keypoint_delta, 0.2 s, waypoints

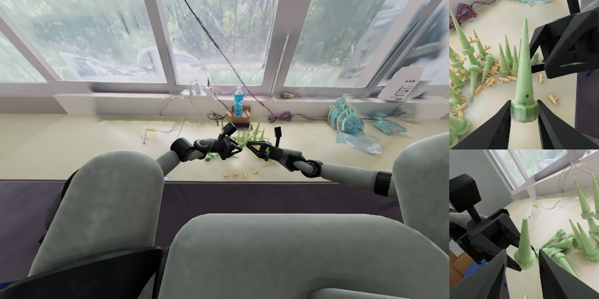R 110 378 402, -92 -8 39, 29 53 80, 34. L 63 399 403, 86 41 31, 34 0 -94, 28. Base. Camera 531, 0 71 70, 100 0 0

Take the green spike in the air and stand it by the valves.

R496500502499498496502503503 L500500501499499502503500492 B500500500
